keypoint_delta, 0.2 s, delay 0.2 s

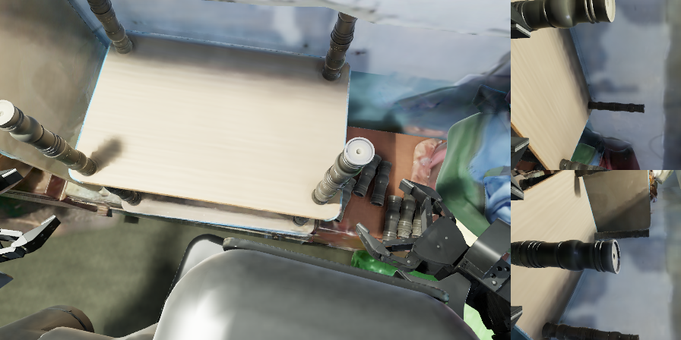R 190 530 114, -63 29 72, 75 1 66, 95. L -334 520 125, 70 26 67, 69 0 -72, 94. Camera 1038, 0 95 30, 100 0 0

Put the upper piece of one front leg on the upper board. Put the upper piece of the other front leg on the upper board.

R490497504500499495488497495 L453514522474478564446478516
